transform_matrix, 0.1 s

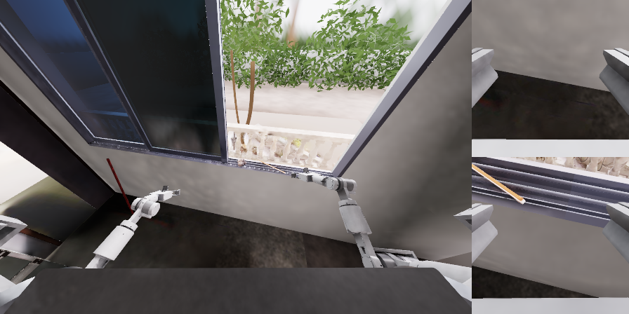R 753 -452 131, 76 -1 -65, 2 -100 4, 74. L 674 466 36, 70 -1 -71, -2 -100 0, 74. Base. Camera 104 1 859, 76 0 -65, 0 -100 -1
right matrix: 0.647 0.021 0.762 0.753 0.042 -0.999 -0.008 -0.452 0.761 0.037 -0.647 0.131; gripper: 0.074
left matrix: 0.710 -0.020 0.704 0.674 -0.014 -1.000 -0.014 0.466 0.704 0.000 -0.710 0.036; gripper: 0.074
base: 0.000 0.000 0.000

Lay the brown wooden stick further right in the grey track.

right matrix: 0.646 0.019 0.763 0.753 0.040 -0.999 -0.009 -0.452 0.762 0.036 -0.647 0.131
left matrix: 0.709 -0.020 0.705 0.674 -0.014 -1.000 -0.014 0.466 0.705 0.000 -0.710 0.036
base: 0.009 -0.002 0.017
